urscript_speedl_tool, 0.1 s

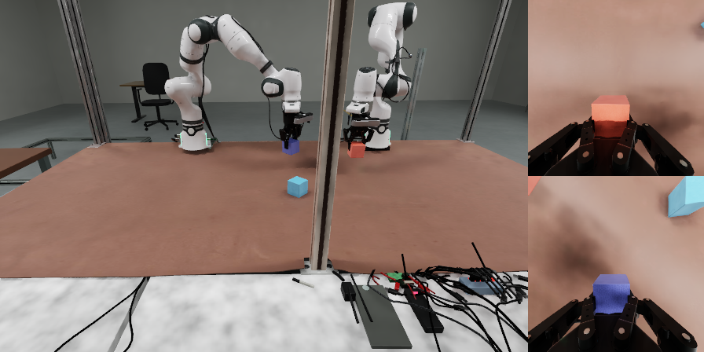R 129 424 1328, 2 100 2, -73 3 -68, 54. L 432 424 1274, -1 100 3, -100 -1 0, 54. Camera 537, 0 40 91, 100 0 0

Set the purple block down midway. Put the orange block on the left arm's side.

speedl(in_tool([0.099, -0.070, 0.029, 0.00, 0.00, 0.00]), a=5) # right
rq_move(216) # right
speedl(in_tool([0.092, -0.103, 0.023, -0.03, 0.01, -0.02]), a=5) # left
rq_move(213) # left
